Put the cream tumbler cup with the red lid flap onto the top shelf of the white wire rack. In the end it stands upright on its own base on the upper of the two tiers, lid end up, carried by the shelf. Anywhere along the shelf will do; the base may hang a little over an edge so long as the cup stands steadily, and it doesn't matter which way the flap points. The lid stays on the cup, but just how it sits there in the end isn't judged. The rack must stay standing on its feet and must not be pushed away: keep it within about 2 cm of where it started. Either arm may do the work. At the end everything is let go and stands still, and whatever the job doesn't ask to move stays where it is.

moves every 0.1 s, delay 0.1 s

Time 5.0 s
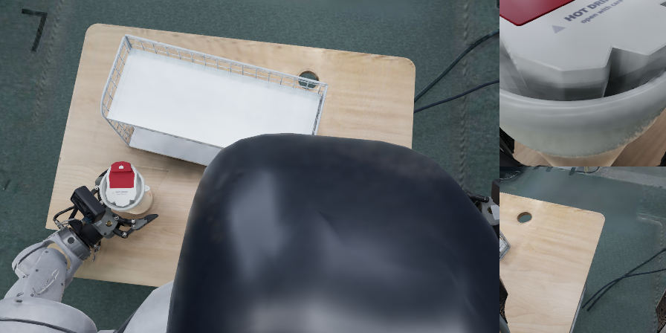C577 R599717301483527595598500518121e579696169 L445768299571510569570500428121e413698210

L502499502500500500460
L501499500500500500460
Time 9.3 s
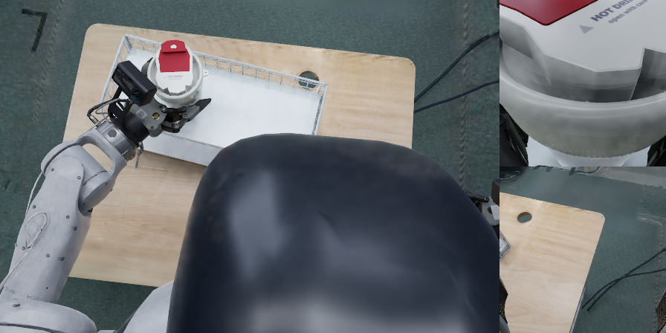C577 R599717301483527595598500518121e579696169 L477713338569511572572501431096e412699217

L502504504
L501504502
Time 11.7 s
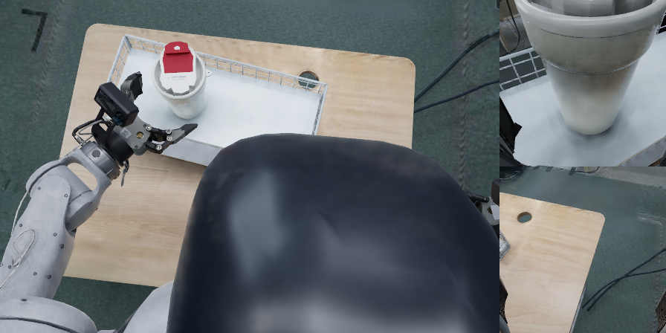C577 R599717301483527595598500518121e579696169 L468716330568510573573500432120e408694208

L473475471
L479466478
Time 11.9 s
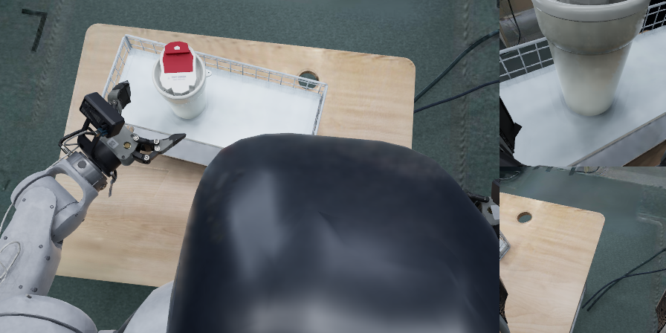C577 R599717301483527595598500518121e579696169 L463712324568510573573500432120e405690203

L487463486
L496476494
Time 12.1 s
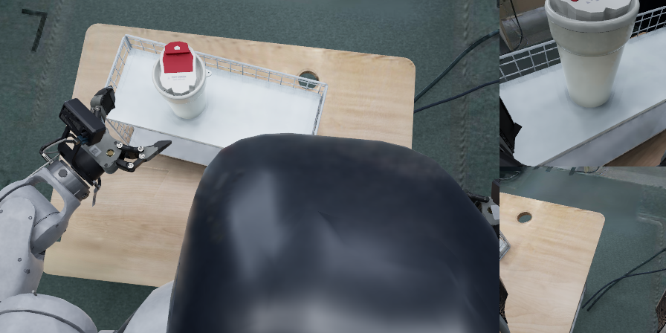C577 R599717301483527595598500518121e579696169 L460707321568510573573500432120e403686198

L499492498
hold
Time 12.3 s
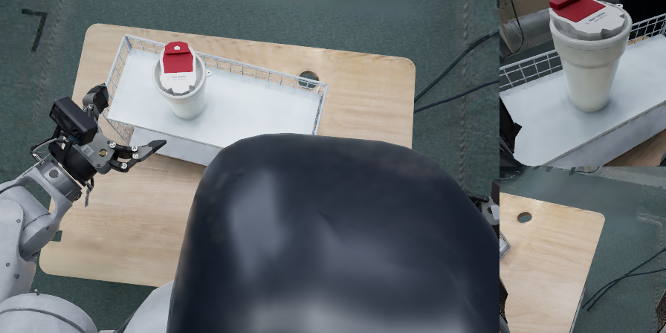C577 R599717301483527595598500518121e579696169 L459701320568510573573500432120e402684196

hold
hold
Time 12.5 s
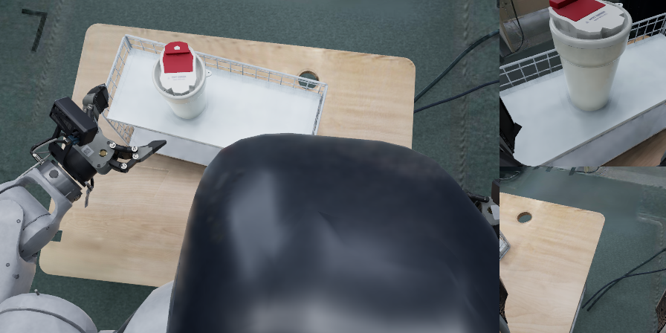C577 R599717301483527595598500518121e579696169 L458702319568510573573500432120e402683196

hold
hold
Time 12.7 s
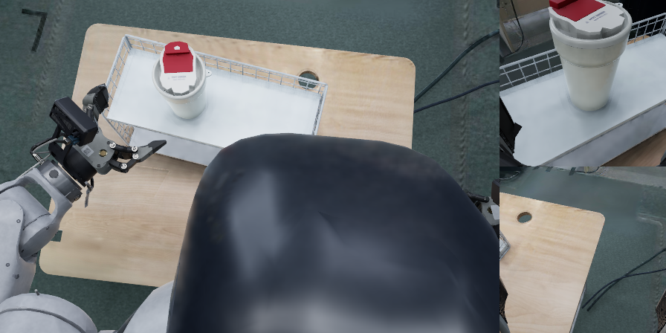C577 R599717301483527595598500518121e579696169 L458702319568510573573500432120e402683196

hold
hold
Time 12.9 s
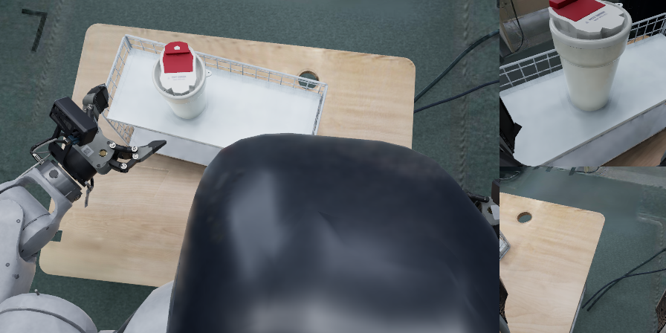C577 R599717301483527595598500518121e579696169 L458701319568510573573500432120e402683196

hold
hold
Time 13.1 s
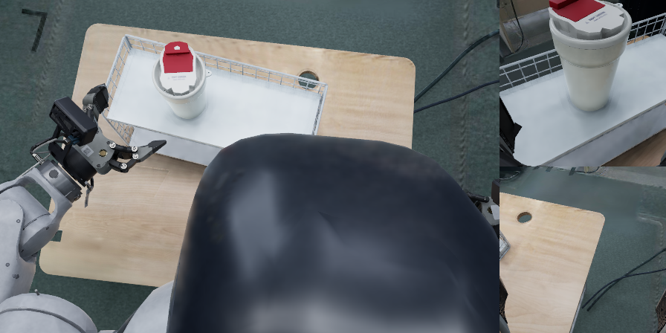C577 R599717301483527595598500518121e579696169 L458701319568510573573500432120e402683196

hold
hold
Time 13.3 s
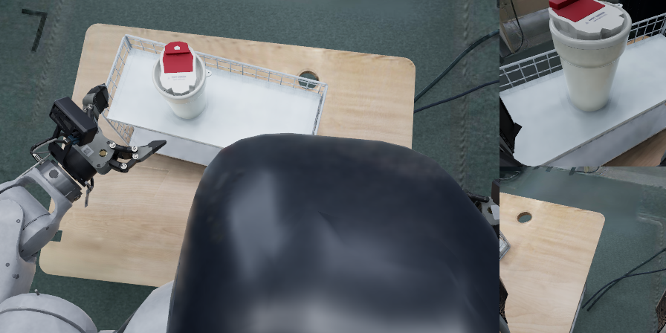C577 R599717301483527595598500518121e579696169 L459701319568510573573500432120e402683196

hold
hold
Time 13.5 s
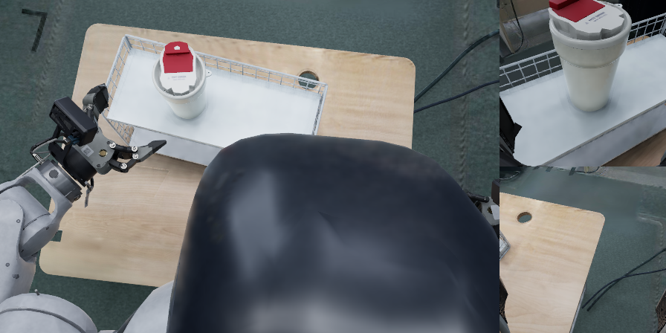C577 R599717301483527595598500518121e579696169 L459701319568510573573500432120e402683196

done
